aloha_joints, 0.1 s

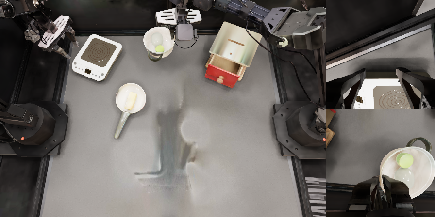R joints -38 39 -34 4 80 -139, 329 -16 101, -3 14 -99, -19 97 14, 4. L joints 83 5 32 -12 57 -65, 311 386 44, -7 -19 -98, 92 -39 1, 51. Camera -202 1 766, 35 3 -94, 1 -100 -3
[1.444, 0.086, 0.550, -0.212, 0.996, -1.142, 0.98, -0.660, 0.674, -0.601, 0.075, 1.397, -2.434, 0.08]

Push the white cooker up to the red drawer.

[1.442, 0.126, 0.574, -0.225, 0.941, -1.113, 0.99, -0.660, 0.674, -0.601, 0.075, 1.397, -2.434, 0.00]
